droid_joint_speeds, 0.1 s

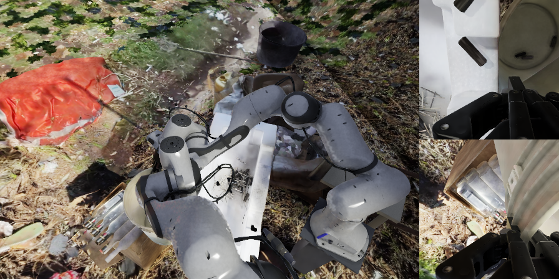R joints 147 -71 -121 -92 -61 147 -4, 717 -52 38, 25 40 -88, -72 68 10, 7. L joints -24 21 -9 -111 5 132 32, 519 -27 134, 0 1 -100, 93 36 0, 0. Camera 195 237 1096, 33 -45 -83, -81 -59 0

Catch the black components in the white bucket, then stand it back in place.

[0.19, -0.14, 0.02, 0.36, 0.08, -0.14, -0.14, 1.00, 0.01, -0.12, -0.01, 0.02, -0.03, -0.14, 0.02, 1.00]
